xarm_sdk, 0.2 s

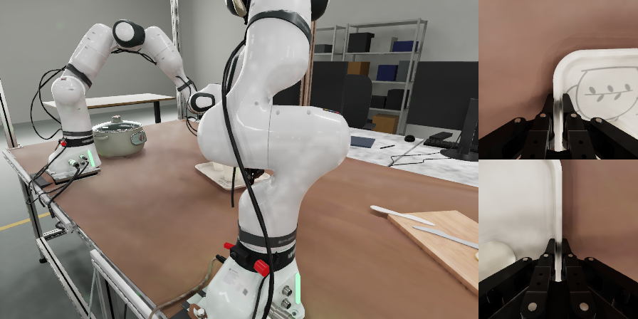R 385 -137 25, 3 17 -99, -24 -96 -17, 10. L 506 141 22, -5 -18 -98, -23 -95 18, 11. Camera -379 -819 469, 68 66 -33, 70 -72 0
right.set_servo_cartesian([384.7, -136.7, 24.9, -170.3, 0.4, -13.9])
right.set_gripper_position(96)
left.set_servo_cartesian([506.1, 140.8, 22.0, 169.4, 0.1, -13.8])
left.set_gripper_position(107)

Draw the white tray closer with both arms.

right.set_servo_cartesian([384.0, -137.5, 23.9, -170.7, 0.6, -13.8])
right.set_gripper_position(306)
left.set_servo_cartesian([505.5, 140.6, 22.6, 169.3, -0.2, -13.8])
left.set_gripper_position(309)
